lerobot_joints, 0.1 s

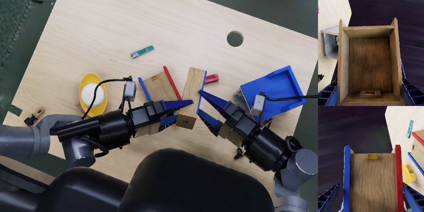R joints -8 -14 8 -70 -110 67 -103, 323 -6 188, 37 92 -9, -21 -1 -98, 101. L joints -13 47 -69 -93 48 -34 9, 294 17 191, 64 -76 -12, 21 2 98, 88. Camera 118 24 1226, 15 6 -99, 35 -94 0
{"right_j1.pos": -8.1, "right_j2.pos": -14.1, "right_j3.pos": 7.8, "right_j4.pos": -69.8, "right_j5.pos": -110.3, "right_j6.pos": 67.4, "right_j7.pos": -103.0, "right_grip.pos": 97, "left_j1.pos": -13.4, "left_j2.pos": 47.1, "left_j3.pos": -69.0, "left_j4.pos": -93.5, "left_j5.pos": 47.9, "left_j6.pos": -33.6, "left_j7.pos": 9.3, "left_grip.pos": 85}

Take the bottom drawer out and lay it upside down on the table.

{"right_j1.pos": -9.8, "right_j2.pos": -15.2, "right_j3.pos": 12.5, "right_j4.pos": -68.7, "right_j5.pos": -113.4, "right_j6.pos": 63.6, "right_j7.pos": -104.1, "right_grip.pos": 99, "left_j1.pos": -13.4, "left_j2.pos": 47.1, "left_j3.pos": -69.0, "left_j4.pos": -93.5, "left_j5.pos": 47.9, "left_j6.pos": -33.6, "left_j7.pos": 9.3, "left_grip.pos": 75}
